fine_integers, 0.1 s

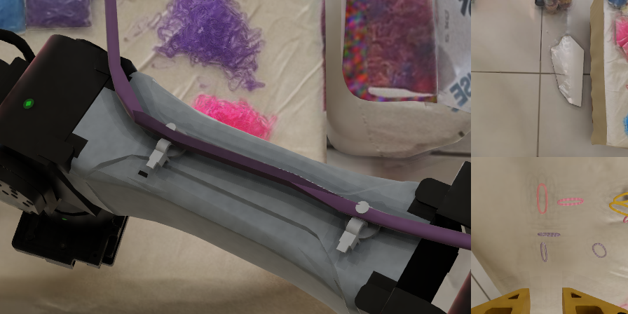R 201 10 38, -2 -6 -100, 95 -31 0, 14. L 270 351 306, 48 1 -88, -1 -100 -2, 93. Camera 54 2 790, 25 -13 -96, -1 -99 13
20134,961,3769,25136,18299,-800,1435,26952,35146,30639,-30317,253,-7717,9300

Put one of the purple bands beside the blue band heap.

20797,2188,3362,24686,19366,-41,1391,26951,35143,30640,-30319,254,-7718,9300
